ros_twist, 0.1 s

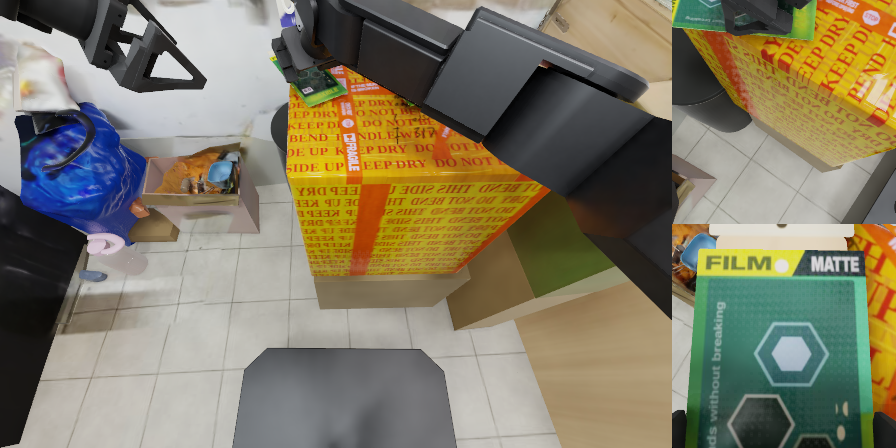R 740 86 18, 50 30 -81, 51 -86 0, 83. L 569 227 131, 40 -53 -74, -80 -59 -1, 99. Base. Camera 219 26 327, 50 0 -87, 1 -100 0

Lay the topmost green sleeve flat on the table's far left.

right_twist: {linear: {x: 0.003, y: -0.001, z: -0.011}, angular: {x: 0.00, y: 0.00, z: 0.00}}
right_gripper: {position: 0.078}
left_twist: {linear: {x: 0.000, y: 0.000, z: 0.000}, angular: {x: 0.00, y: 0.00, z: 0.00}}
left_gripper: {position: 0.099}
cmd_vel: {linear: {x: 0.000, y: 0.000}, angular: {z: 0.00}}
